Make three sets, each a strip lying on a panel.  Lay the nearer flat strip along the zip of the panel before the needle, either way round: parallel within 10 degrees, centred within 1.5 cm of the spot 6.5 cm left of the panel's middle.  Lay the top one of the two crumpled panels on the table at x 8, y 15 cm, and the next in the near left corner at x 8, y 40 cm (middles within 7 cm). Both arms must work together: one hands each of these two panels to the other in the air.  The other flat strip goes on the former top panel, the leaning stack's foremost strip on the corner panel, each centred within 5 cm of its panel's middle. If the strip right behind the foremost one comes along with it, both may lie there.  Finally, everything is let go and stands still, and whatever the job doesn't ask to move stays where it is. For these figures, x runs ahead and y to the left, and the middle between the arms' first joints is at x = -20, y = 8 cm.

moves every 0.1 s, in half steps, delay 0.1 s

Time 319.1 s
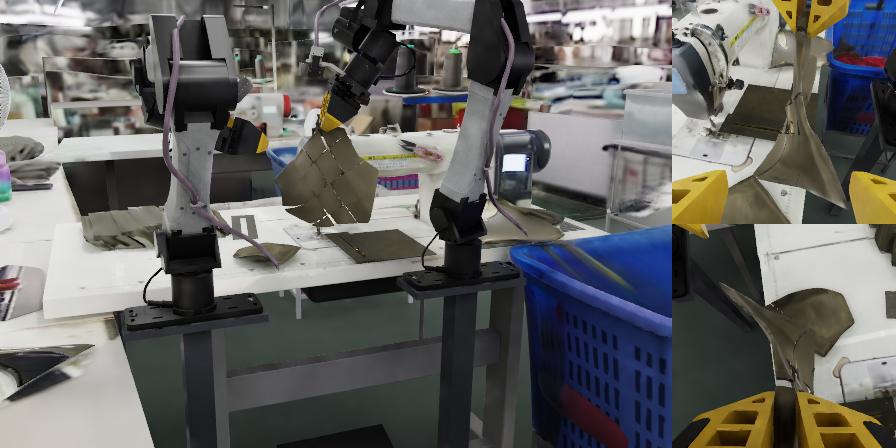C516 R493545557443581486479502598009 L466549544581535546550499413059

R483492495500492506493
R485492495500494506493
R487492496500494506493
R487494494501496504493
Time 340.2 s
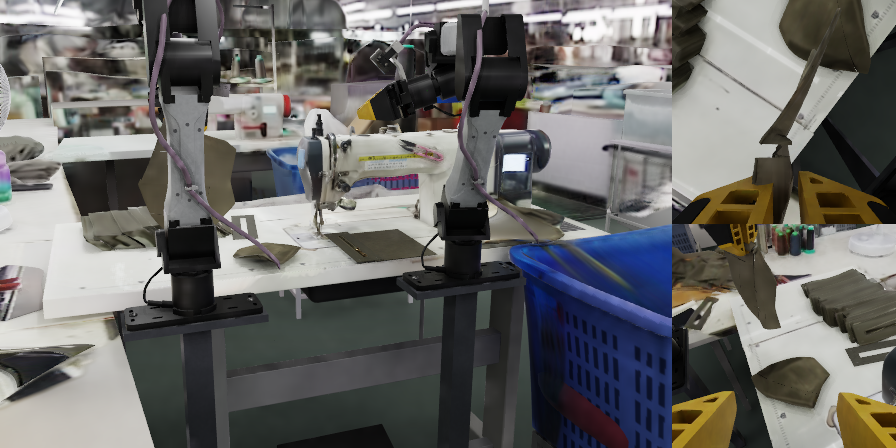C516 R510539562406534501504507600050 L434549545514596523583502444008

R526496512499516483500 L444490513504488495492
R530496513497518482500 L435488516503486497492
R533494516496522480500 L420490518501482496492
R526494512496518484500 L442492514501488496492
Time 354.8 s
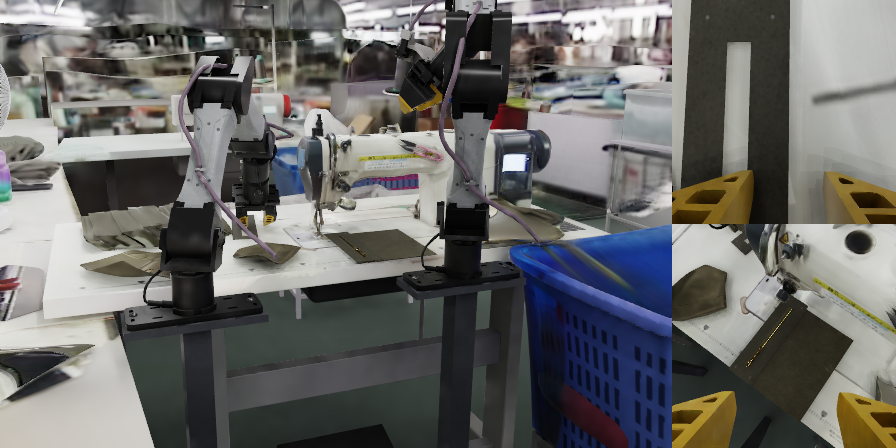C516 R535538573446575537558501582050 L453607624491586551599500517021

L502508492498502499490
L502508492496502499492
L502508492496502499492
L502508492496502499492
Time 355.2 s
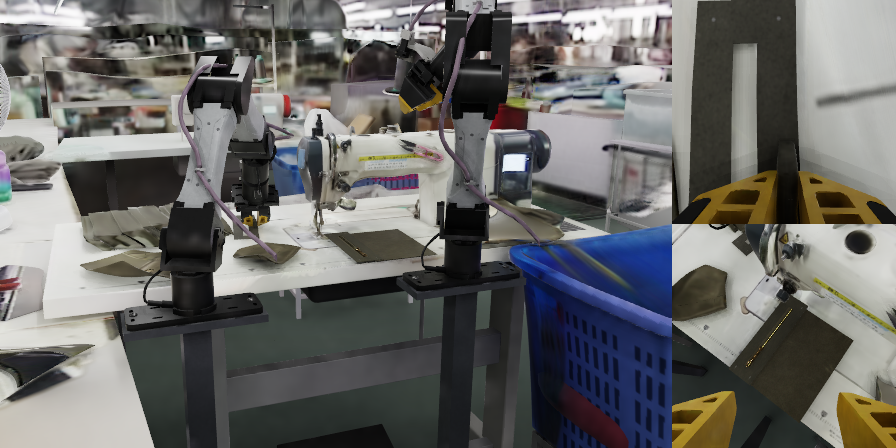C516 R535538573446575537558501582050 L453607624490585551599501517008

L507464492
L511420491
L518378480501496498492
L524342482511488499492
L522348504521488498492
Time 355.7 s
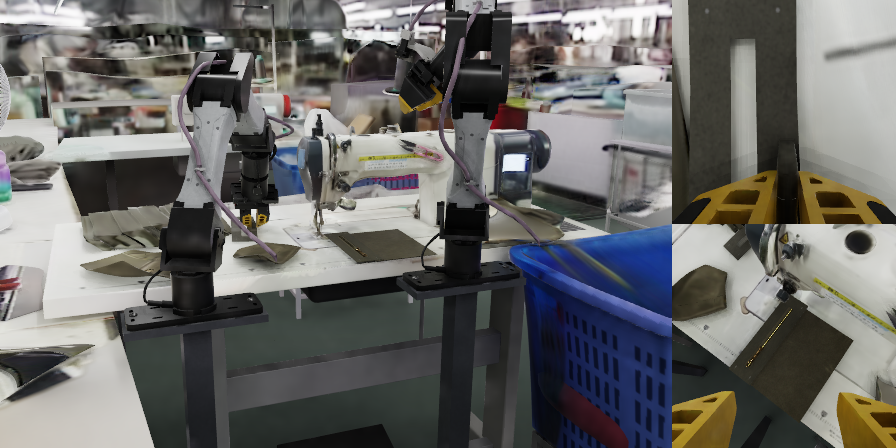C516 R535538573446575537558501582050 L454606616490591540599503517008

L521340494527476500492
L513348464525462501492
L511364443520454504492
L509382436520452504492
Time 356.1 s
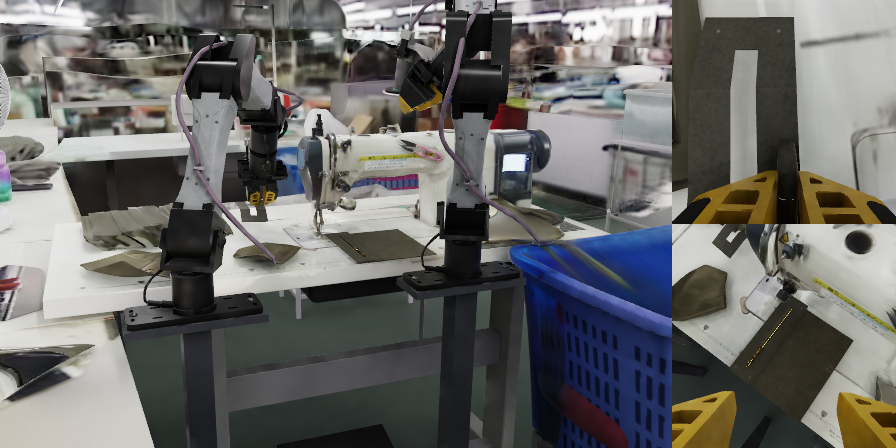C516 R535538573446575537558501582050 L459591611488590541597502525008

L501406440520454504492
L497426432518456503492
L499434427515460505492
L502434423515464505492
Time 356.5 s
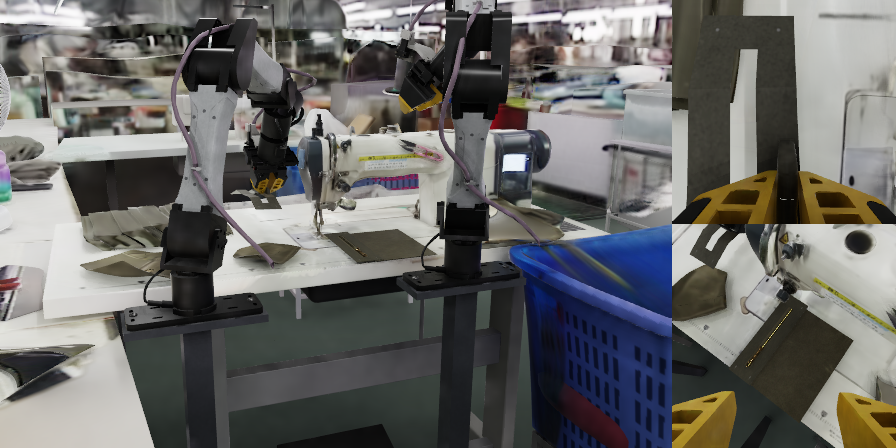C516 R535538573446575537558501582050 L462583598479590539591503541008

L505444426518470503492
L505458428520476502492
L503470426518480503492
L505482433518484503492
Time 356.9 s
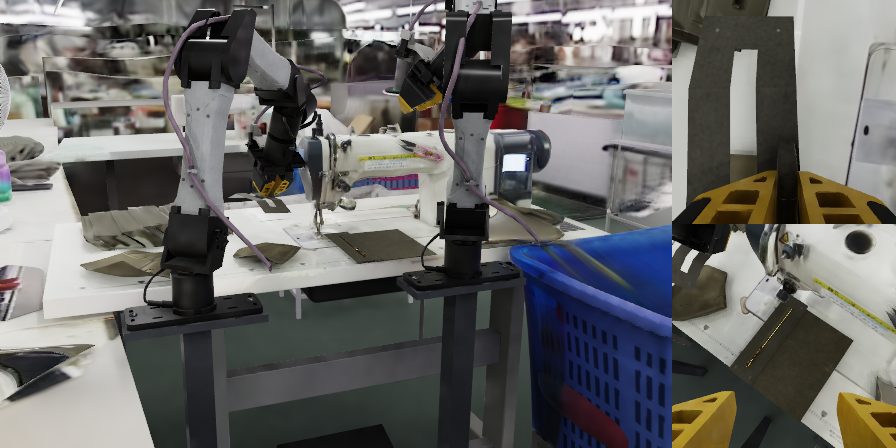C516 R535538573446575537558501582050 L465582584474589536587505550008

L508490440520486502492
L506496443518488501492
L505510456518490501492
L506518475518490501492
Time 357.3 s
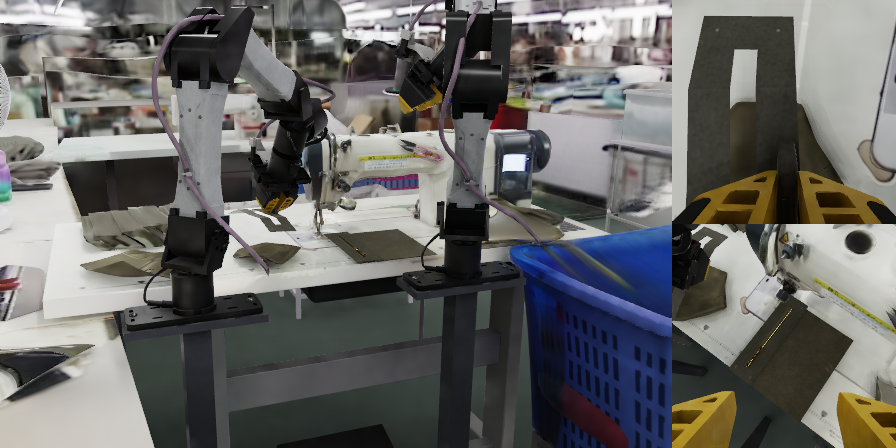C516 R535538573446575537558501582050 L467588571473589537585505552008

L503522484516490503492
L500512492514490502492
L498508501514492502492
L494506507513492504492
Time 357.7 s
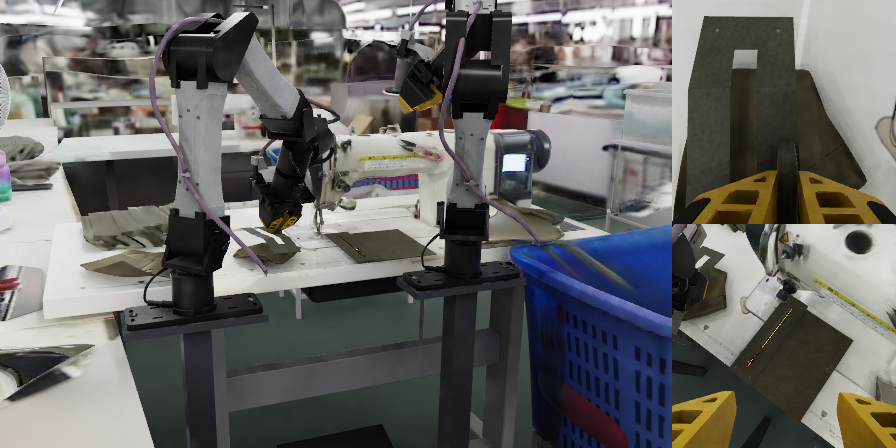C516 R535538573446575537558501582050 L469595566473588538585502553008

L494506507511494505492
L494506507508494507492
L495504509509496505492
L495502509509496505492
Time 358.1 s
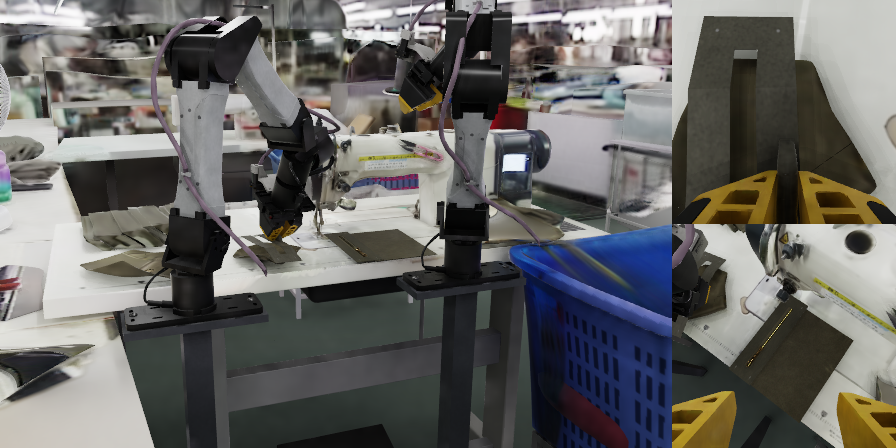C516 R535538573446575537558501582050 L469599566473588539584502554008

L495500509509496505492
L495502509508496507492
L495498509509496505492
L495492509509496505492
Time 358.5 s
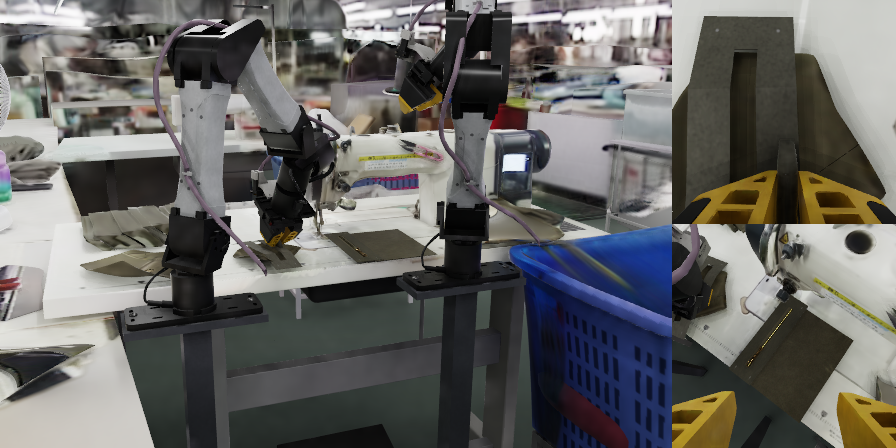C516 R535538573446575537558501582050 L469602565473588539584501554008

L495486509509494505492
L495484511509494505492
L497484511509496505492
L497486511509496505492
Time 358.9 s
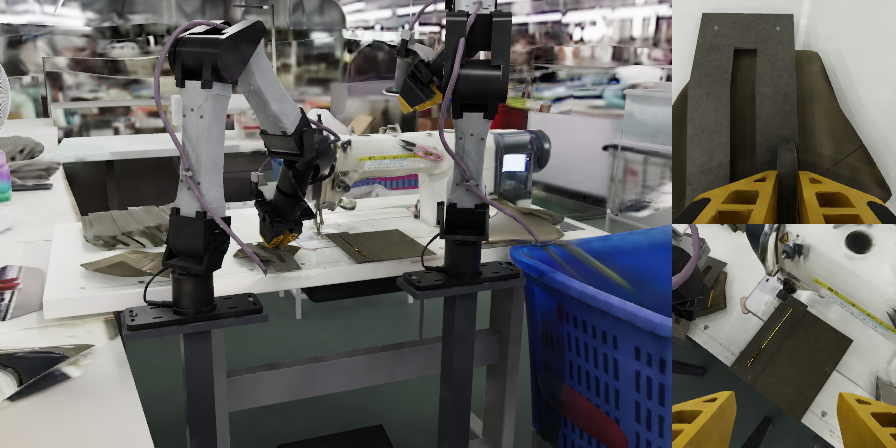C516 R535538573446575537558501582050 L469603565473588540584502554008

L499488510508498502492
L500488508
L500492506
L503492505
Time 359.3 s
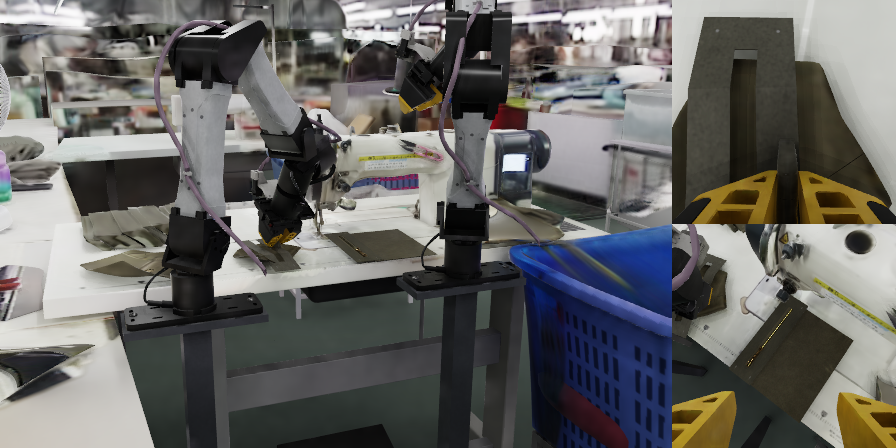C516 R535538573446575537558501582050 L468602566470586541583502556008

L503494505
L503494505
L503494503
L503494503
L503494503
L503494503
L501494502
L503494503
L501494502
L501496502
L501496502
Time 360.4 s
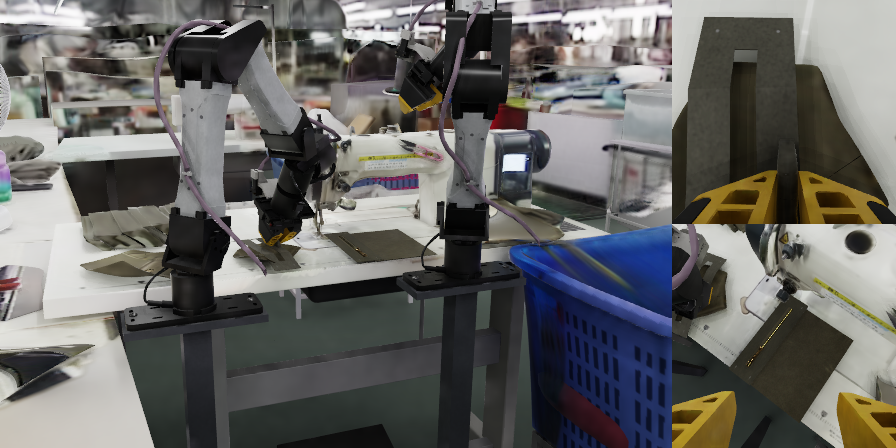C516 R535538573446575537558501582050 L468601566470586542583502556008

hold
hold
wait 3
L500502500498500499520
L500502500498500499520
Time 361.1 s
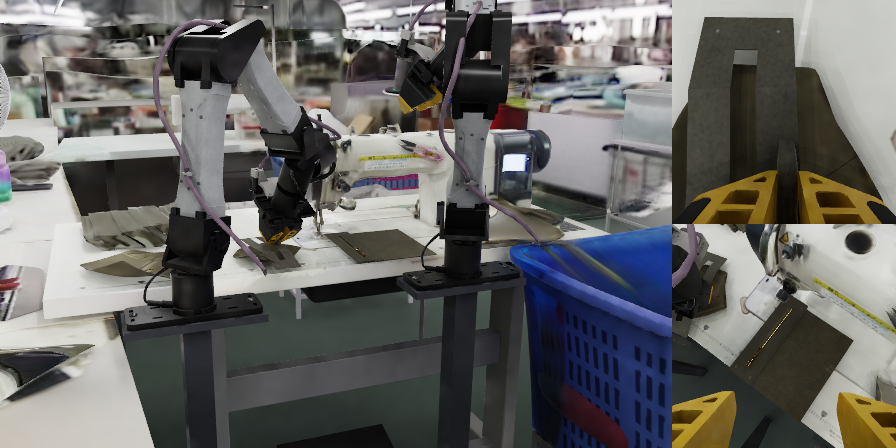C516 R535538573446575537558501582050 L469601567471586543583501556010

L502502499498500499514
L501504496
L499504496
L499504498
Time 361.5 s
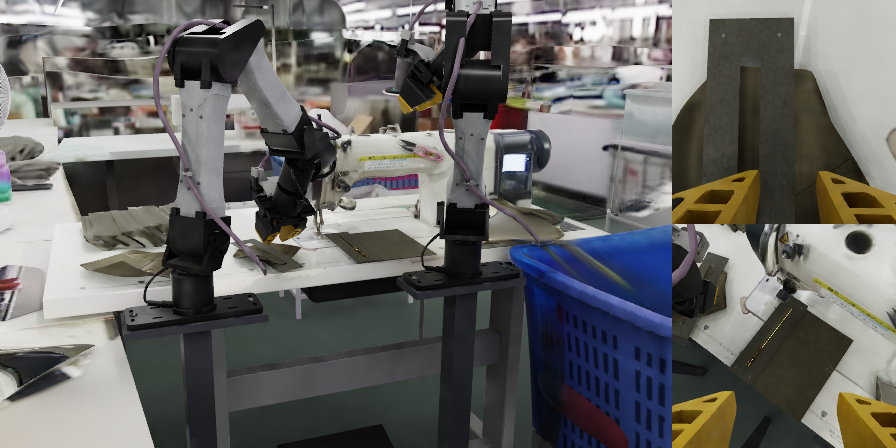C516 R535538573446575537558501582050 L469601567471586543583500556027

L496460501
L494418507
L475400541509506505500
L454406572519512508500
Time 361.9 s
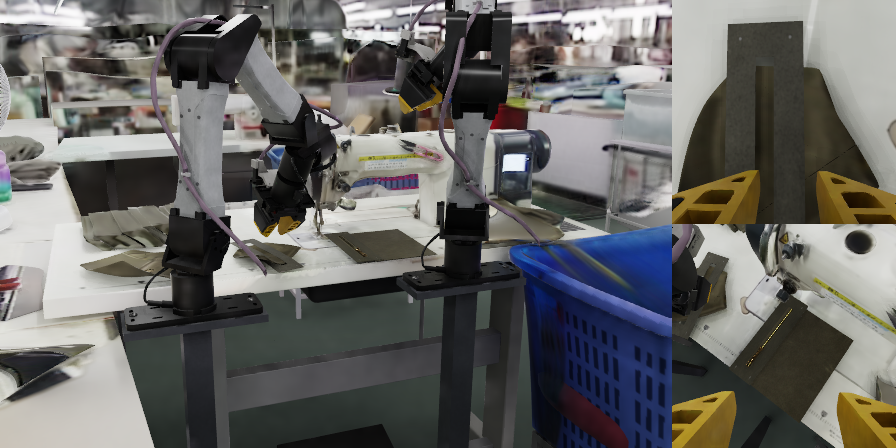C516 R535538573446575537558501582050 L469594567470586541584503555027

L429446571512516516500
L426474566508520521500
L432484559506520521500
L434490560506520521500
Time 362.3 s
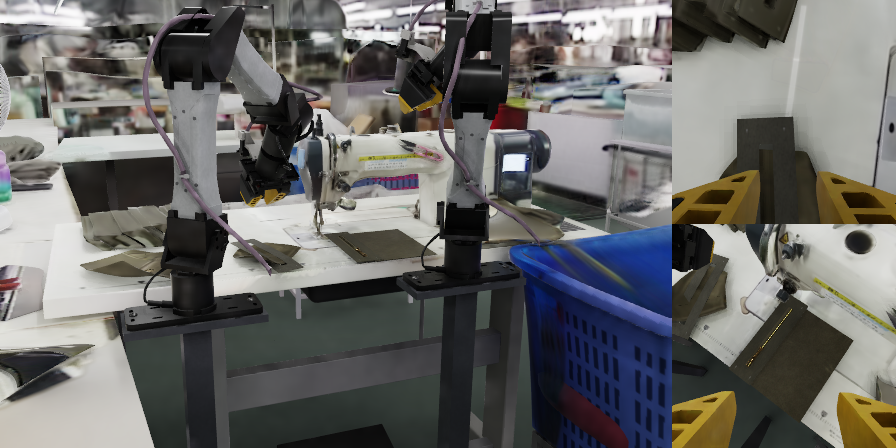C516 R535538573446575537558501582050 L460584579470581551586500551027

L434496560504520520500
L437504556501520519500
L441516558496518520500
L445522565495518517500
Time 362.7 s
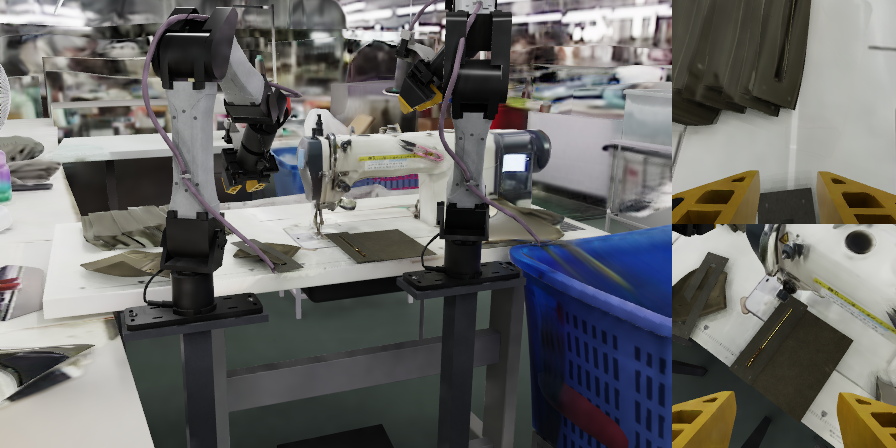C516 R535538573446575537558501582050 L449580589468574559589503545027

L447522566496518513500
L448526568497514511500
L450530569497512510500
L454536570496512507500
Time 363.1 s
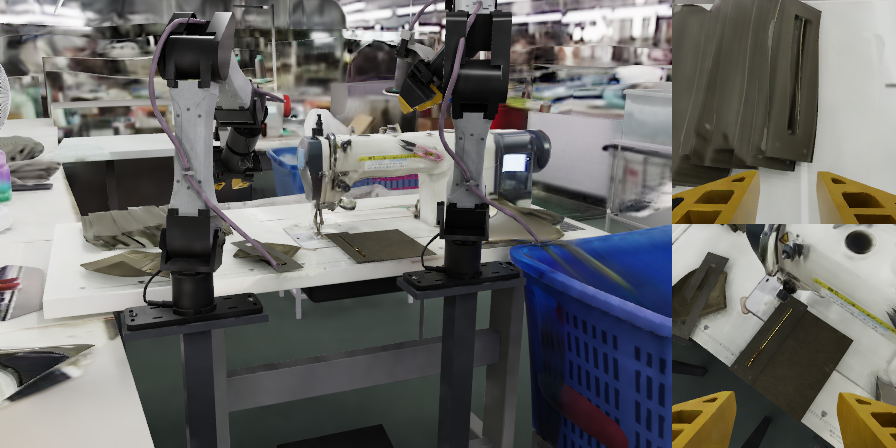C516 R535538573446575537558501582050 L440580601467571563592508540027

L456542570494510505500
L458544571495508503500
L463544568496506501500
L474538546494504500500
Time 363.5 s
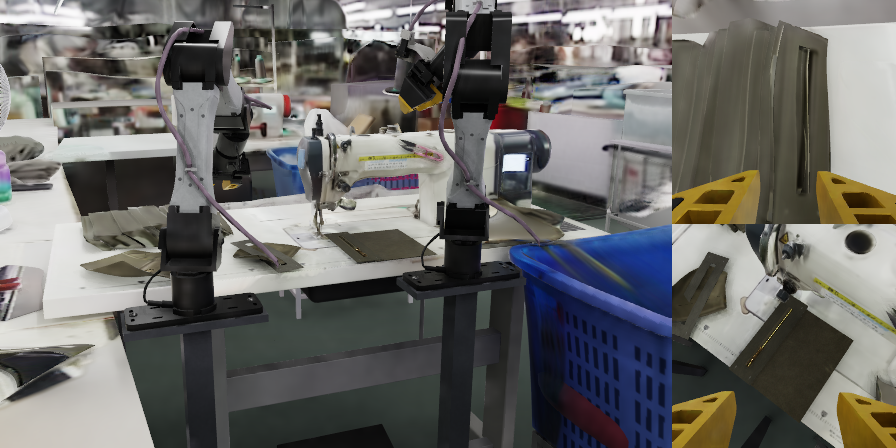C516 R535538573446575537558501582050 L433583612467570564592510537027

L477536541
L478532537
L477538535
L478542525494502500500
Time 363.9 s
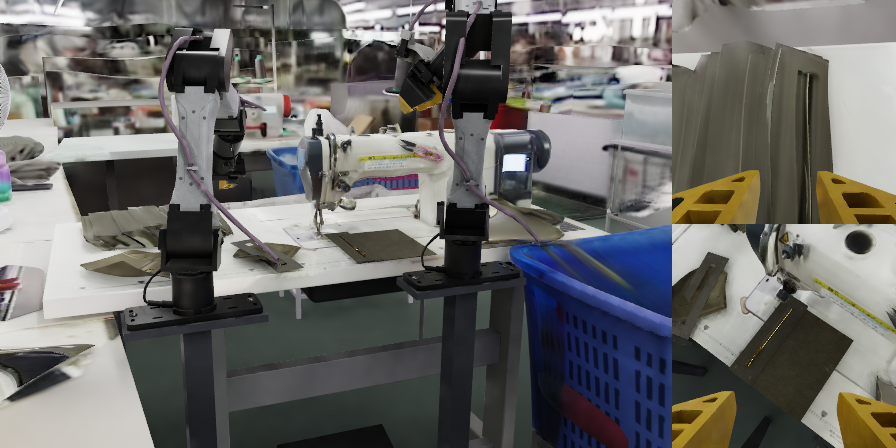C516 R535538573446575537558501582050 L430585621468569565593510536027

L482542520494502500500
L482538518494500500500
L484534518
L482534518
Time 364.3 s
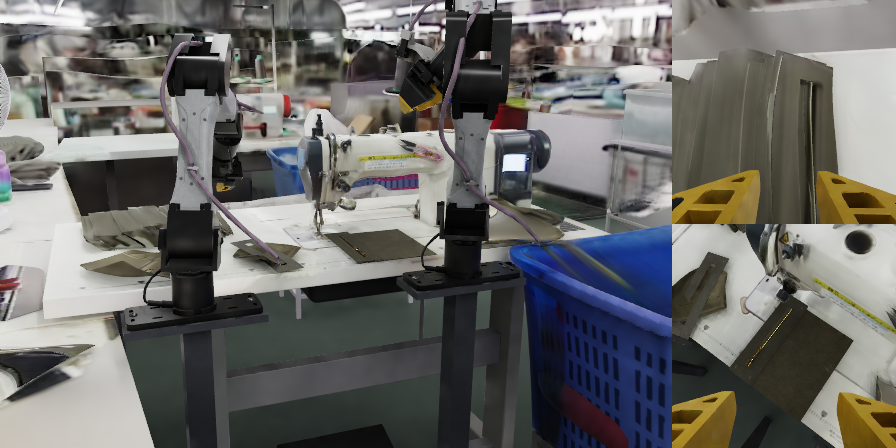C516 R535538573446575537558501582050 L428586623468569565593510535027

L483536514494500498500
L482538511492500498500
L486538506492500498500
L489536503492500498500
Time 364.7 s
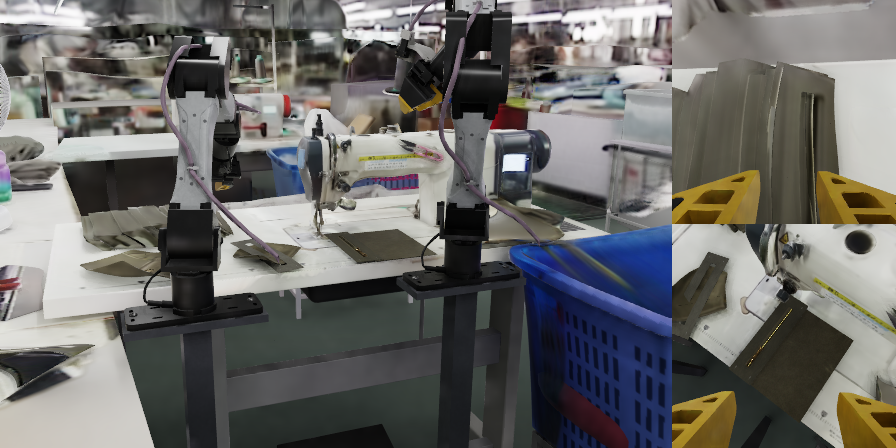C516 R535538573446575537558501582050 L427587626468569565593510536027

L492536500492500498500
L492536500494500500500
L492536500494500500500
L490538497492500500500
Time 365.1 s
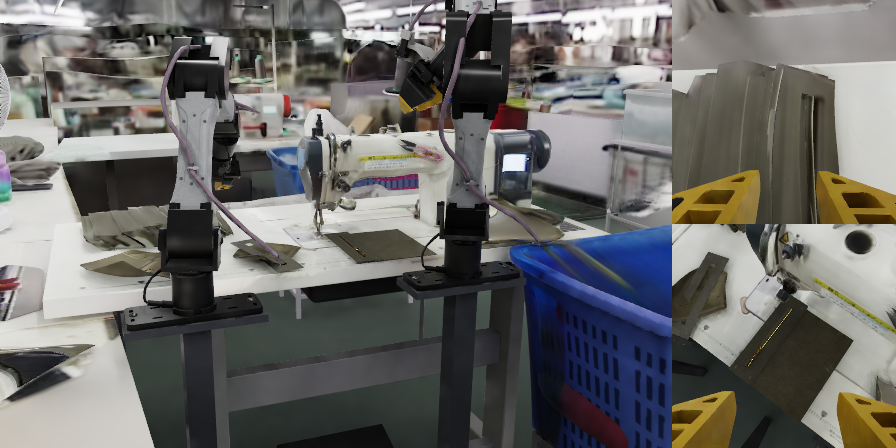C516 R535538573446575537558501582050 L427587626468569565593510535027

L492530500
L494514500
hold
L501496502
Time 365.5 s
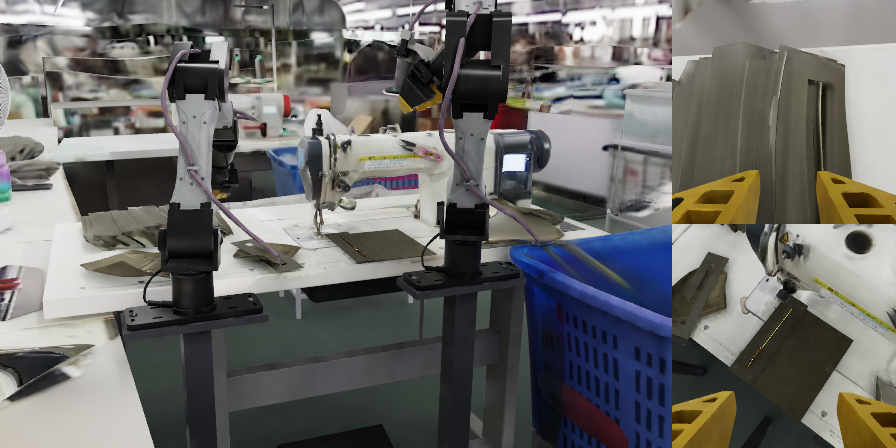C516 R535538573446575537558501582050 L426591626468571562593511535027

hold
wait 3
L496514499
L494526500
L492534500500502500500
